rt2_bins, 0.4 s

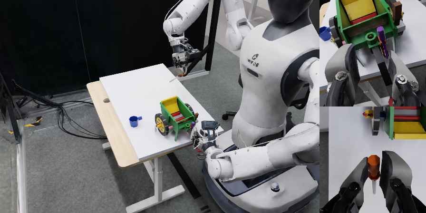R 293 -294 268, 1 51 -86, 99 12 8, 14. L 374 5 142, -13 -99 -10, -96 15 -24, 38. Camera 880 695 971, -32 -71 -63, -91 41 0

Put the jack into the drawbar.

0 133 161 145 147 134 116 255 125 136 126 123 149 147 180
